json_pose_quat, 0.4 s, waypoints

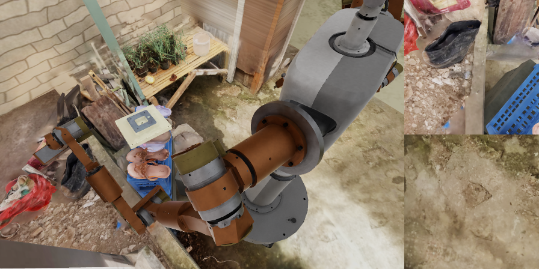R 284 -621 180, 39 -19 -90, -42 -91 1, 83. L 674 527 560, 57 -5 -82, -8 -100 1, 83. Base. Camera 43 515 1300, 32 -39 -86, -78 -63 0
{"right": {"position": [0.284, -0.621, 0.180], "rotation": [0.051, 0.952, -0.210, 0.217], "gripper": 0.083}, "left": {"position": [0.674, 0.527, 0.560], "rotation": [0.015, 0.954, -0.039, 0.297], "gripper": 0.083}, "base": [0.000, 0.000, 0.000]}

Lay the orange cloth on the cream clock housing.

{"right": {"position": [0.285, -0.621, 0.180], "rotation": [0.052, 0.952, -0.210, 0.218], "gripper": 0.084}, "left": {"position": [0.673, 0.527, 0.561], "rotation": [0.016, 0.954, -0.038, 0.297], "gripper": 0.084}, "base": [0.003, -0.015, 0.039]}
